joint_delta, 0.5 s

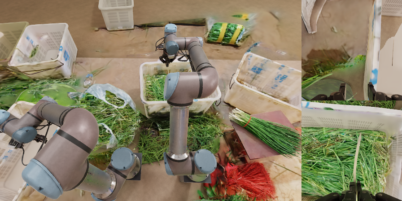R joints 93 -54 65 -101 -90 -7, 726 -36 554, -1 0 -100, -18 98 0, 4. L joints 154 -83 110 -117 -90 75, 99 721 539, 0 0 -100, 17 98 0, 39. Camera -174 49 1438, 54 3 -84, 3 -100 -1

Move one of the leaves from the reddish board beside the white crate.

R677471474551498371496 L500500500500500500501
